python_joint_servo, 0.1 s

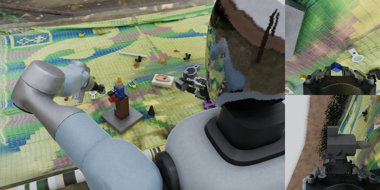R joints -63 15 5 130 136 14 0, 480 -140 226, 83 53 -15, 2 -29 -96, 43. L joints -39 -65 106 -56 73 -16 -16, 751 139 41, 51 -39 -76, 63 78 2, 26. Camera -243 272 883, 71 -24 -66, -32 -95 0
right.servo_j([-1.100, 0.261, 0.094, 2.276, 2.376, 0.243, 0.002])
right.gripper.move(0.043)
left.servo_j([-0.673, -1.135, 1.854, -0.977, 1.276, -0.272, -0.286])
left.gripper.move(0.026)

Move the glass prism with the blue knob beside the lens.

right.gripper.move(0.000)
left.servo_j([-0.698, -1.086, 1.869, -1.036, 1.295, -0.251, -0.287])
left.gripper.move(0.000)
